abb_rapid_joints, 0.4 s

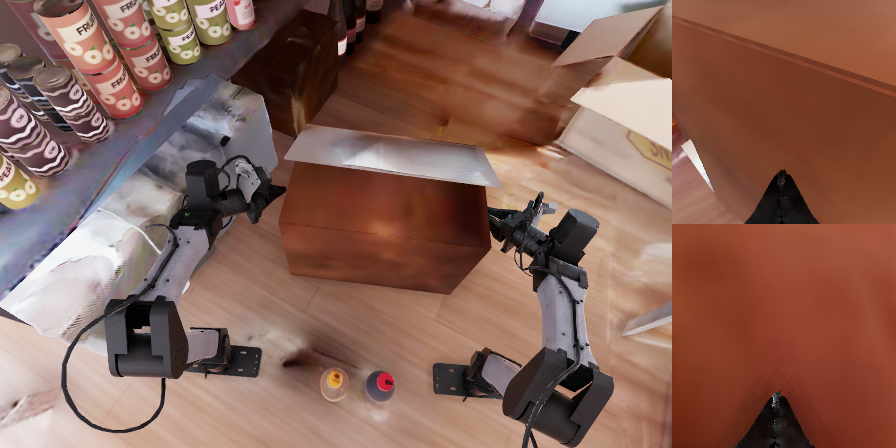R joints -22 68 45 -7 -60 62, 339 -287 250, 72 64 -25, -18 -18 -97, 0. L joints 3 75 50 -5 55 27, 352 186 248, 53 -80 -29, -84 -55 -3, 0. Camera -120 29 975, 48 3 -88, 8 -100 1
T_ROB_R: MoveAbsJ [-22.0,67.7,44.5,-7.4,-60.3,61.5], vmax, fine, tool0;
T_ROB_R: g_MoveTo 0.0;
T_ROB_L: MoveAbsJ [2.7,74.6,50.0,-4.9,54.6,26.8], vmax, fine, tool0;
T_ROB_L: g_MoveTo 0.0;

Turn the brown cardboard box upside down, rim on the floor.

T_ROB_R: MoveAbsJ [-21.1,66.3,44.7,-7.2,-59.6,62.4], vmax, fine, tool0;
T_ROB_L: MoveAbsJ [3.0,74.8,50.8,-4.7,54.1,26.7], vmax, fine, tool0;
